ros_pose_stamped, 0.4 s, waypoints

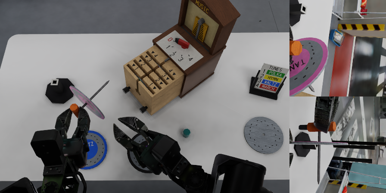R 377 68 203, 64 72 -26, 75 -65 6, 15. L 412 187 208, 93 6 -37, 9 -99 6, 20. Camera 139 -4 858, 44 1 -90, 0 -100 -1
right_pose: {position: {x: 0.3770, y: 0.0684, z: 0.2028}, orientation: {x: -0.714, y: -0.346, z: -0.563, w: 0.231}}
right_gripper: {position: 0.0145}
left_pose: {position: {x: 0.4119, y: 0.1868, z: 0.2078}, orientation: {x: -0.827, y: -0.054, z: -0.560, w: 0.002}}
left_gripper: {position: 0.0199}

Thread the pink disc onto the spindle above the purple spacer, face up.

right_pose: {position: {x: 0.3691, y: 0.0746, z: 0.2002}, orientation: {x: -0.716, y: -0.345, z: -0.562, w: 0.229}}
right_gripper: {position: 0.0148}
left_pose: {position: {x: 0.4120, y: 0.1867, z: 0.2078}, orientation: {x: -0.827, y: -0.053, z: -0.560, w: 0.002}}
left_gripper: {position: 0.0000}
